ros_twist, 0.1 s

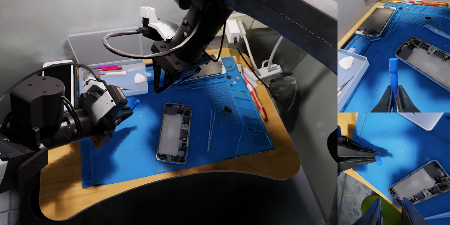R 311 -8 149, -19 42 -89, 56 -70 -45, 24. L 288 74 75, 47 -74 -48, -86 -51 -5, 7. Camera 53 2 548, 44 -4 -90, -4 -100 3

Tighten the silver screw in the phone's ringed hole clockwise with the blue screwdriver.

right_twist: {linear: {x: 0.009, y: 0.051, z: -0.014}, angular: {x: 0.03, y: 0.14, z: -0.03}}
right_gripper: {position: 0.024}
left_twist: {linear: {x: -0.012, y: -0.008, z: 0.001}, angular: {x: -0.15, y: 0.03, z: 0.06}}
left_gripper: {position: 0.002}
